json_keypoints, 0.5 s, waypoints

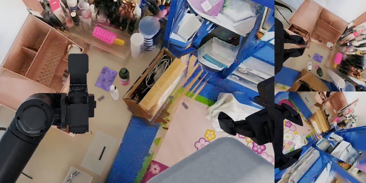R 260 -222 235, 53 10 -84, 16 -99 -2, 92. L 408 179 135, 36 6 -93, -23 -96 -15, 9. Camera 160 71 1138, 22 -6 -97, -26 -97 0
{"right": {"points": [195.9, -234.1, 335.7, 251.1, -166.6, 236.0, 268.7, -277.6, 233.9]}, "left": {"points": [364.9, 171.6, 247.0, 404.7, 165.5, 133.0, 411.3, 193.1, 137.4]}}

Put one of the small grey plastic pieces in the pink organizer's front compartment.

{"left": {"points": [440.0, 162.1, 242.3, 458.5, 182.1, 125.0, 453.1, 201.0, 129.0]}}
